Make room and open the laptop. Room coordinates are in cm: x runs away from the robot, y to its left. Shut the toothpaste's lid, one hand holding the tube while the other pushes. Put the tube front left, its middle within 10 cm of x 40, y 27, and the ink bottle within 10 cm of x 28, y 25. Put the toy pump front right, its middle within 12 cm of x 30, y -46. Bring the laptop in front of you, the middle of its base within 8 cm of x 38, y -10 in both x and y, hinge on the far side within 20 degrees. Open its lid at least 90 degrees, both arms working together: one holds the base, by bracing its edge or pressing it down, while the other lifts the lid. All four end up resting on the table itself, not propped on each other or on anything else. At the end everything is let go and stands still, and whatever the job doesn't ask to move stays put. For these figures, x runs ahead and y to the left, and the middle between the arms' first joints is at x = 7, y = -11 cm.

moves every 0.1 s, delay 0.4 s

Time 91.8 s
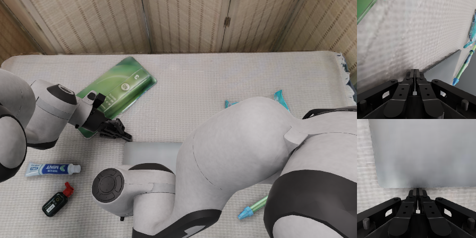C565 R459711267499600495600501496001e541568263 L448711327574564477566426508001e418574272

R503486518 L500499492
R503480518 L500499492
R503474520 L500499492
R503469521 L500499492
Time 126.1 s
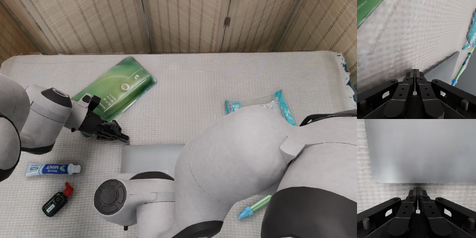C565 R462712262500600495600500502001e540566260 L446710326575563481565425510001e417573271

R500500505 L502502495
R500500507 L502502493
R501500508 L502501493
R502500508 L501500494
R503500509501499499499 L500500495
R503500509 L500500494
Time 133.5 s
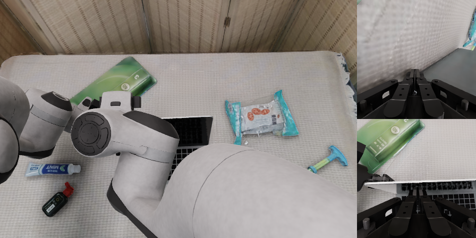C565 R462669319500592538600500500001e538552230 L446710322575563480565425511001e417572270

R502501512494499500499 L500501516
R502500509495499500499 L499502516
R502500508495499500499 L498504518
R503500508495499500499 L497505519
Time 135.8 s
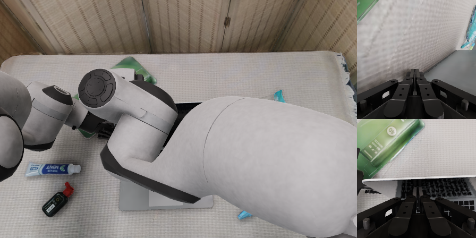C565 R463671329500596528600500500001e539555243 L447710326575562478565425511001e417574272

R500498498 L500502503
R500498498 L500502503
R500498498 L500502503
L501501503
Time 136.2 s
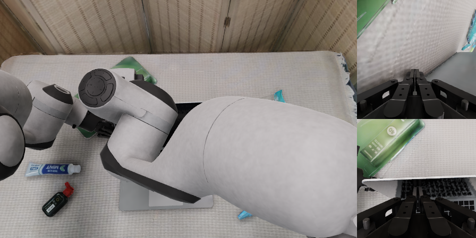C565 R463671329500596528600500500001e539555243 L446710328575562479565425511001e417574272

L501501502
L502500502
R502499500 L502500501
R502499500 L502500501
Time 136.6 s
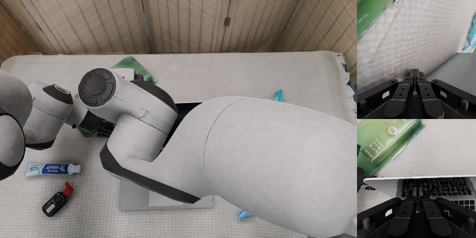C565 R462670329500596527600500501001e540555243 L446711328575563479566425511001e417574272

L502500501
L502500501
hold
hold
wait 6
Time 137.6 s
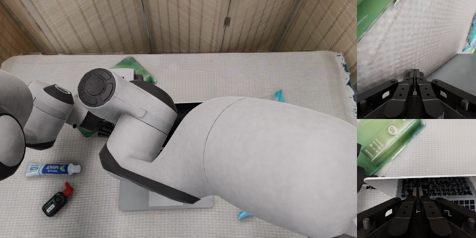C565 R462670329500596527600500501001e540555242 L446711328575563480566425511001e417574273

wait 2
R504493487 L494495500
R508485475 L489489501
R509480469 L485486501
R518476466501500500499 L481480501
R526475466501501499499 L478474499
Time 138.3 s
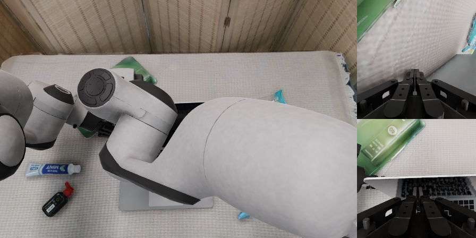C565 R462670328500596527600500501001e539555241 L447711329575563480566425511001e417574273

R531477469 L478470496
R539481475501503499499 L477468494
R544486479499504499499 L476467492
R548489481497505500499 L476467490499503499499
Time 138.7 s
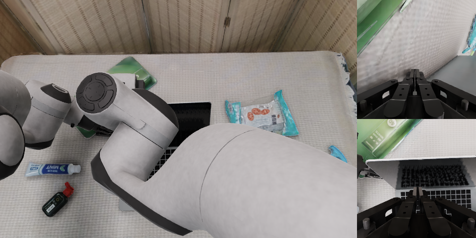C565 R464666320499597524600501500001e539552230 L444710330575564481566426512001e417574272

R536492486497504500499 L480472490499503500499
R533492485497504501540 L480472489498503500540
R532493484496504501540 L479471488498503500540
R537493481495504501540 L477468486498502500540
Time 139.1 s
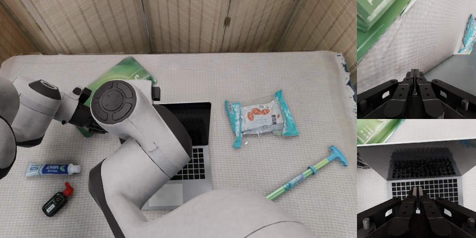C565 R476661312500597523600500497001e537550212 L439705331576563482565425511001e416572270

R530493485496503501540 L480471487498502500540
R531492484496503501540 L479470487498502500540
R533492483496503501540 L478469486498502500540
R537492481495503501535 L477468485498502501535
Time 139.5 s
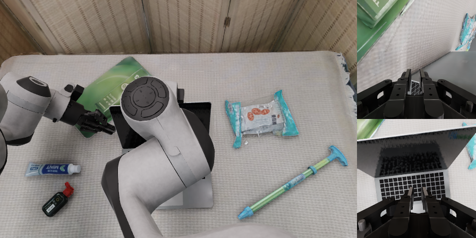C565 R488659309501598518600500491020e538550202 L435700330576563482565425510021e415570267

R529493484496503501524 L480472486498502501523
R530493484496503502512 L479471485498502501511
R532493483496503502500 L479470484498503500500
R535493482495503502500 L478469484497503500500
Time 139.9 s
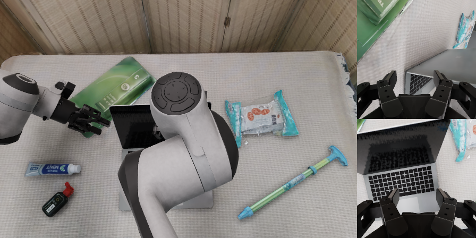C565 R500657305502599513599500487067e540551195 L430694330576563483565424510068e414567264

R530494485496503501500 L480472485497502500500
R526494486496503501500 L481474486498502501500
R522495488497502501500 L482476487498502501500
R520495490497502501500 L484477486498502501500
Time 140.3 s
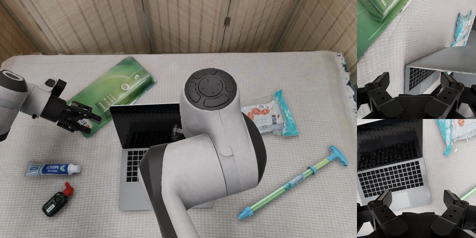C565 R509656302502600509599500483085e542552189 L426689329576563483565425510085e413565261

R519496493 L485479487497502501500
R517496494498501500500 L486480487497502501500
R515497496 L488482487497502501500
R513497496499501500500 L488483487498503501500
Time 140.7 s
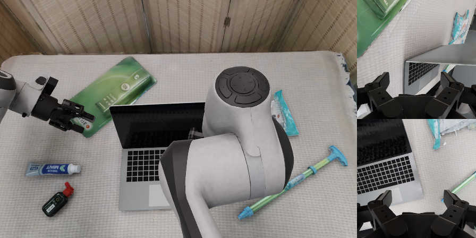C565 R519654297501600504598500479085e543554184 L422685328576563483565424510085e412564259

R513497497 L489484487498503501500
R513497497499501499500 L489484487498502501500
R513497497 L489484487498502500500
R511497498 L489485487497502500500
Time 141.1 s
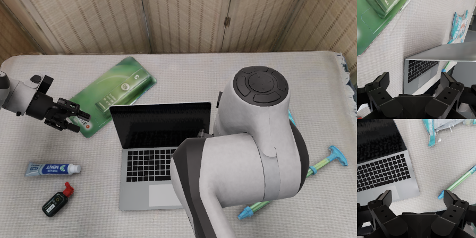C565 R524653295500600502597501477085e544555181 L420682327576563483565424511085e412563257

R509498499 L490486487497502500500
R507498500 L491487488497503501500
R506498500 L492488488498503501500
R506498501 L492488488498503501500
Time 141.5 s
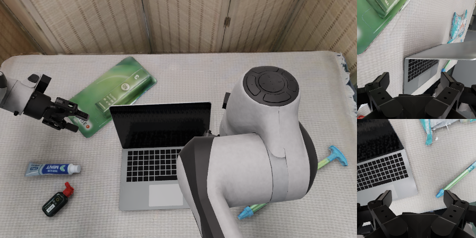C565 R526653294499600501597501476085e544555180 L419680327576563483565424510085e412562257

R506498501 L493489488498502501500
R506498501 L493489488498502501500
R506498501 L493489488498502501500
R505498501 L493489488498502501500
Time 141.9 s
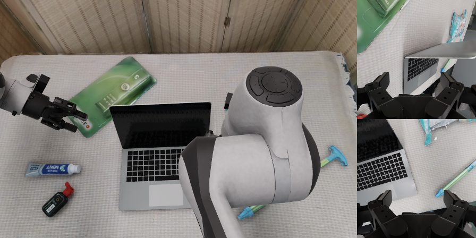C565 R527653294499600501597501476085e544555179 L418680327576562483564424510085e412562256

R505498501 L493489488498502501500
R504499501 L494489490
R504499501 L496492493
R504499501 L498496495
R504499501 L500500496
R504499501 L501501496
R503499500 L501502496
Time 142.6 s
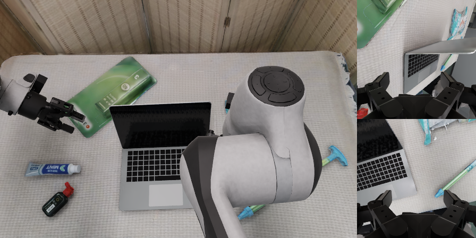C565 R527653294499600501597501476085e544555179 L417678325575563481565425510085e412561255

R503499500 L501502497
L501501497
L501501497
L501501497
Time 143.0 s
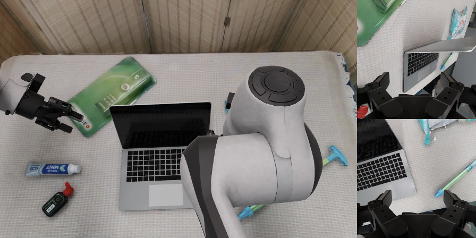C565 R527653294499600501597501476085e544555179 L416677325575563481565425510085e411561254

L501501498
L501501498
L501501498
L501501498
L501501498
hold
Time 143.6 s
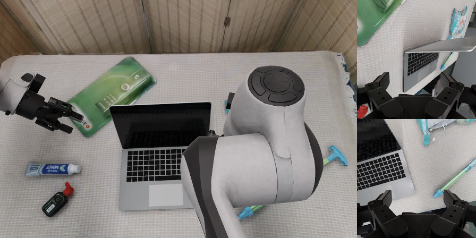C565 R528653294500600501597500476085e544556179 L416677325575563481565425510085e411561254

hold
hold
hold
hold
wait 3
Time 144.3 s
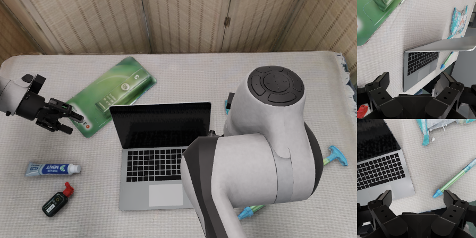C565 R528653294501600501597500477085e544556179 L417677324575563480565425511085e411561254

hold
hold
hold
hold
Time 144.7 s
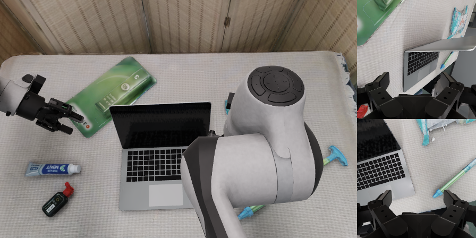C565 R528653294501600501597500477085e544556179 L417677324575563480565425511085e411561254

hold
hold
hold
hold
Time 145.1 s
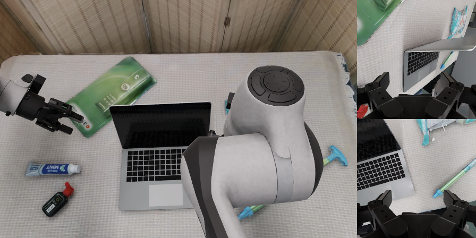C565 R528653294501600501597500477085e544556179 L417677324575563480565425511085e412561254

hold
hold
hold
hold
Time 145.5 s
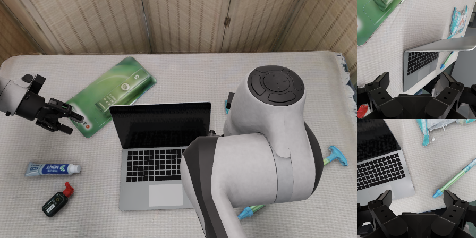C565 R528652294501600501597500477085e544556179 L417677324575563480565425511085e412561254

done
